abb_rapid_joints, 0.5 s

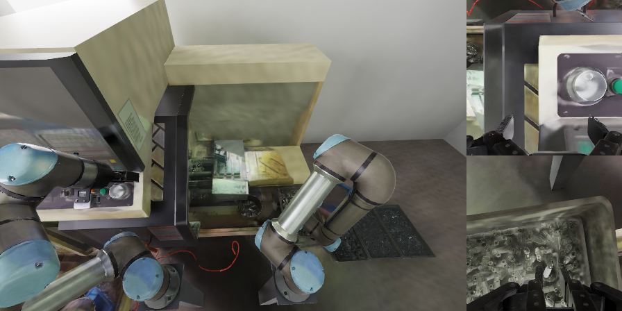R joints 39 -48 148 -192 -89 -38, 312 -438 168, 3 0 -100, 20 98 1, 23. L joints 49 -148 113 -79 -72 -36, 258 340 762, 49 -2 -87, 2 100 -1, 87. Camera -108 -28 1266, 68 -2 -74, -4 -100 -1
T_ROB_R: MoveAbsJ [39.5,-47.8,147.8,-192.0,-89.1,-38.3], vmax, fine, tool0;
T_ROB_R: g_MoveTo 22.6;
T_ROB_L: MoveAbsJ [48.7,-148.1,112.9,-79.2,-72.4,-35.8], vmax, fine, tool0;
T_ROB_L: g_MoveTo 87.4;

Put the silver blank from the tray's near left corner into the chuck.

T_ROB_R: MoveAbsJ [40.5,-40.2,147.4,-199.9,-90.1,-14.7], vmax, fine, tool0;
T_ROB_R: g_MoveTo 22.3;
T_ROB_L: g_MoveTo 87.5;
